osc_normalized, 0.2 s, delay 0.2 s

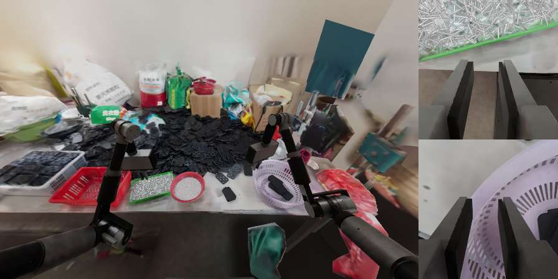R 629 -255 152, -2 5 -100, 44 -89 -5, 14. L 547 316 179, 0 -1 -100, 3 -100 0, 14. Base. Camera 142 1 716, 80 0 -61, 0 -100 0

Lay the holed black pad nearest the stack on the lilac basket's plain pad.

[0.066, 0.141, -0.047, 0.008, 0.007, 0.045, 0.69, 0.000, 0.000, 0.000, 0.000, 0.000, 0.000, 0.66, 0.000, 0.000, -0.005]
